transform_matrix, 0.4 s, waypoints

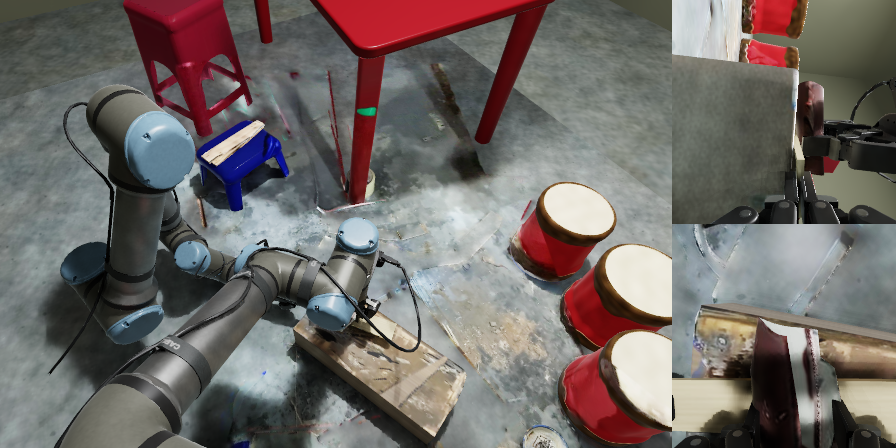R 483 -61 126, -2 0 -100, 57 -83 -1, 51. L 415 27 97, 57 -81 15, 1 20 98, 6. Camera 260 -400 1034, 29 51 -81, 87 -49 0
right matrix: 0.825 0.565 -0.023 0.483 0.565 -0.825 -0.002 -0.061 -0.021 -0.011 -1.000 0.126; gripper: 0.051
left matrix: 0.823 0.013 0.567 0.415 0.554 0.195 -0.809 0.027 -0.121 0.981 0.154 0.097; gripper: 0.006

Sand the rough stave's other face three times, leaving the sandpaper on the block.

right matrix: 0.825 0.565 -0.023 0.498 0.565 -0.825 -0.006 -0.083 -0.022 -0.008 -1.000 0.126; gripper: 0.011
left matrix: 0.823 0.013 0.567 0.415 0.554 0.195 -0.809 0.027 -0.122 0.981 0.153 0.097; gripper: 0.000
